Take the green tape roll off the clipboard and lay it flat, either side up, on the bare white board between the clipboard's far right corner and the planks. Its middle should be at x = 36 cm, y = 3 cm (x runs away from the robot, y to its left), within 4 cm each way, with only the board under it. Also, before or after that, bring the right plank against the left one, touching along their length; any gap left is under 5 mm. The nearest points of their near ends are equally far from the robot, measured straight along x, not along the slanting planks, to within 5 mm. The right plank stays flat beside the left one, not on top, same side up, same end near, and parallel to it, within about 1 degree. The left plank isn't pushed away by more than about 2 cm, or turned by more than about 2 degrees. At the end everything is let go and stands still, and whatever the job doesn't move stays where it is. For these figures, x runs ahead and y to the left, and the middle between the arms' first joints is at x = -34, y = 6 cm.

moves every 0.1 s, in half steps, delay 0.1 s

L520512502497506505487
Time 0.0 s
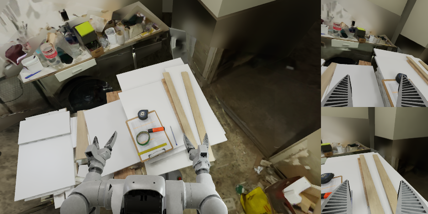C559 R555768358499535594600502501119e534728196 L426772359500538592595471513119e441727196

L541524502494512508487
L568544506489520515470e414522510
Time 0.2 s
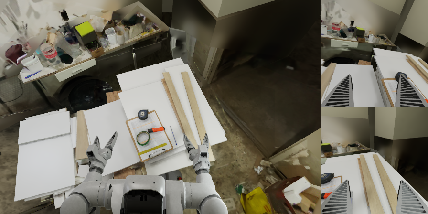C559 R555768358499535594600502501119e534728196 L431775359503541591596475509098e436729197

L583556506487526519477e399538523
L595562507487532522466
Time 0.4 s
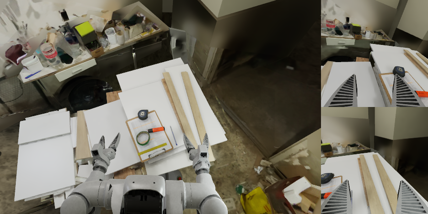C559 R555768358499535594600502501119e534728196 L440782360508546588598482500073e427733199

L590564508486530520478
L586564509486528520474
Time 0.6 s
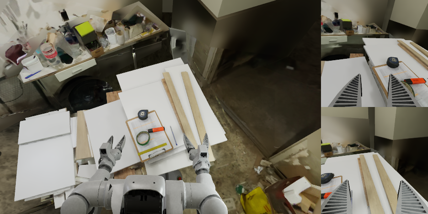C559 R555768358499535594600502501119e534728196 L449788360514552585599488491052e421739204

L582564510487528522487
L572560510488526520493
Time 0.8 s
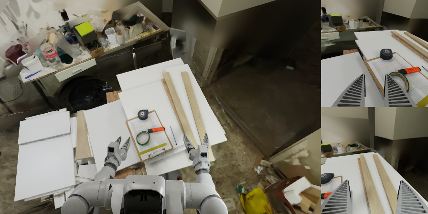C559 R555768358499535594600502501119e534728196 L455793360517556581598493484040e417744210

L560554509490524519500
L540538510493516514500
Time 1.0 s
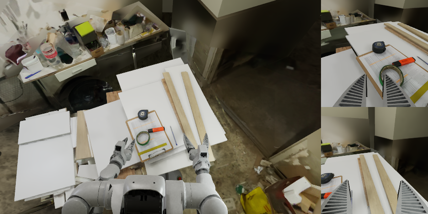C559 R555768358499535594600502501119e534728196 L463800360521561577597498475040e413751218

L525526508496510508500
L510512505500504506500
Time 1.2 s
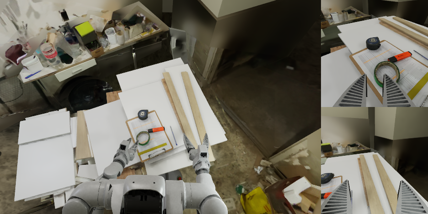C559 R555768358499535594600502501119e534728196 L465802361522562576596500472040e412752221

L500506503
L497502503
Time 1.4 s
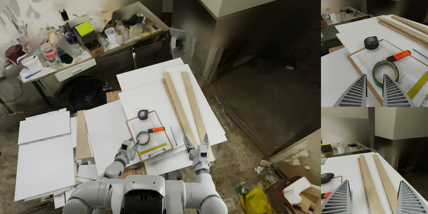C559 R555768358499535594600502501119e534728196 L466802361522562576596501472040e412753222

L497502500
hold
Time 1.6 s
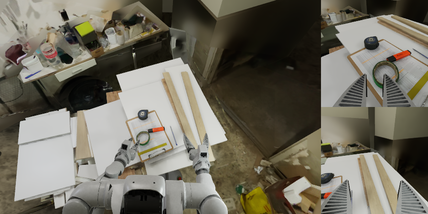C559 R555768358499535594600502501119e534728196 L465802361521562576596502472040e412754223

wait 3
L501512517
L506520535
L510528546
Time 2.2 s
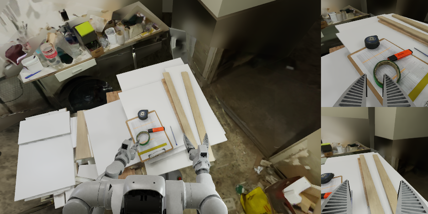C559 R555768358499535594600502501119e534728196 L465805364520562576596502472040e412756225

L513532549
L513534544
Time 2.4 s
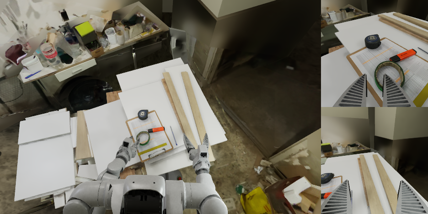C559 R555768358499535594600502501119e534728196 L466810369520563575596503472040e414759230

L515530537
L512520524
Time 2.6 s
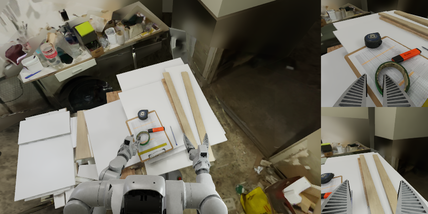C559 R555768358499535594600502501119e534728196 L466813372520563575596503472040e414760232

L510512515
L509502508500502497460
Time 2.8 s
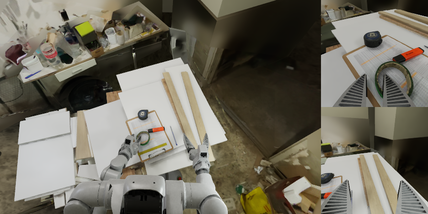C559 R555768358499535594600502501119e534728196 L467814373520562576596503472040e414761234

L508498504500502497460
L504498502500500497479
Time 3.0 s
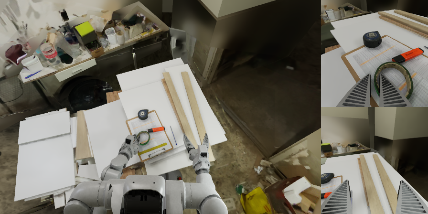C559 R555768358499535594600502501119e534728196 L468814373521562575596502472008e414761234

L503498503502500499492
L503498503502500499493
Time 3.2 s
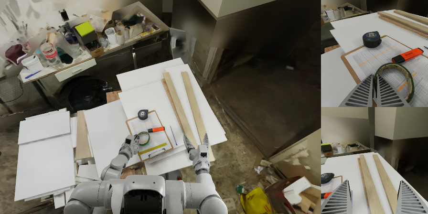C559 R555768358499535594600502501119e534728196 L468814374521562576596502472007e414761234

L503498500500500500493
hold
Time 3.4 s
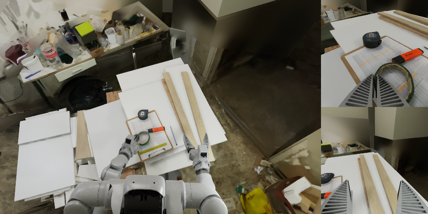C559 R555768358499535594600502501119e534728196 L468814374521562576596502472006e414761234

L500480500
L501462502
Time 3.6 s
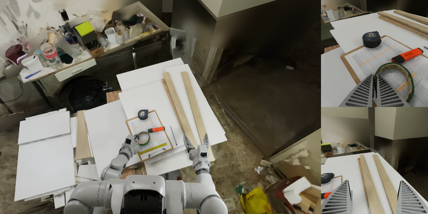C559 R555768358499535594600502501119e534728196 L467813373521562575596502472006e415761234

L506440510506500498494
L507426518512500495494
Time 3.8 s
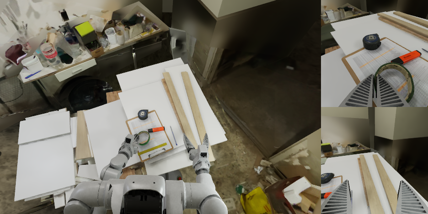C559 R555768358499535594600502501119e534728196 L468808374521561576596502472006e415762235

L511434525513500497494
L515448530510500497494
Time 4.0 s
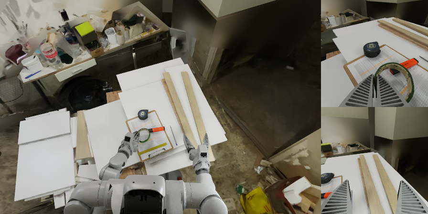C559 R555768358499535594600502501119e534728196 L469802376522558578596501472006e415762236

L508470522507500499494
L501486510
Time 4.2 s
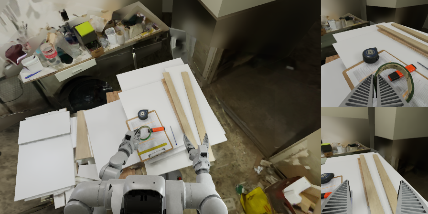C559 R555768358499535594600502501119e534728196 L470798378523556580596501472006e415763237

L500496503
L498496504
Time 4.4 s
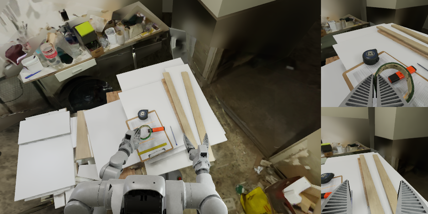C559 R555768358499535594600502501119e534728196 L471798378523556580596501472006e416763237

L498496504
L498496504
L498496501
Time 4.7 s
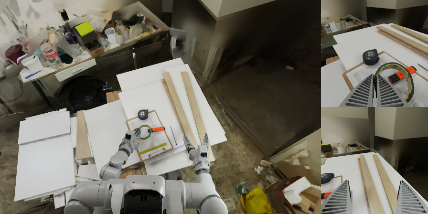C559 R555768358499535594600502501119e534728196 L470798379523555580596502472006e416763237

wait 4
L508496525506500498494
L517492548507500496494
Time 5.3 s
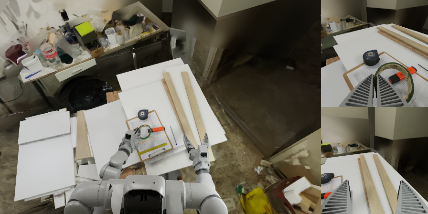C559 R555768358499535594600502501119e534728196 L471797380523554581596502472006e416763238

L527490579507500496494
L534486602507500496494
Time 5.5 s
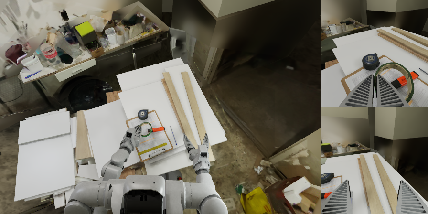C559 R555768358499535594600502501119e534728196 L474796390524551583596502472006e418767246

L537486612
L539488614
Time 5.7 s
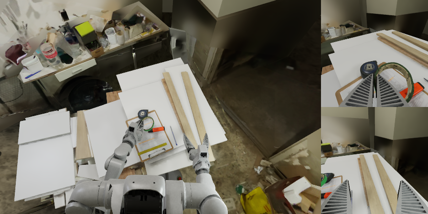C559 R555768358499535594600502501119e534728196 L477796398524550583596501472006e421769254

L538490617
L540492615
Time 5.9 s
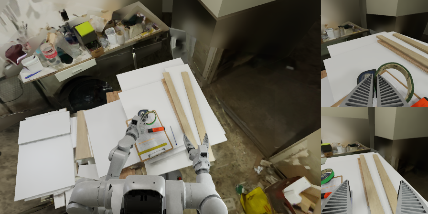C559 R555768358499535594600502501119e534728196 L480795409524550583596502472006e424771266

L542498614496500501494
L540504613491500502494
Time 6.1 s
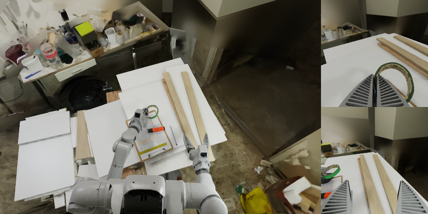C559 R555768358499535594600502501119e534728196 L484796420523551583596502472006e428771278

L539514611488500502494
L539524608488500502494
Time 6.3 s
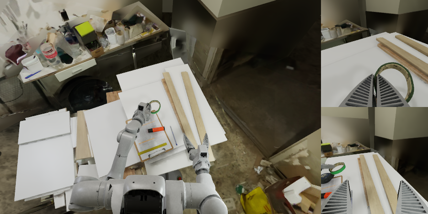C559 R555768358499535594600502501119e534728196 L488797430523554581596502472006e432768290

L532542591487500503494
L529550575487500503494
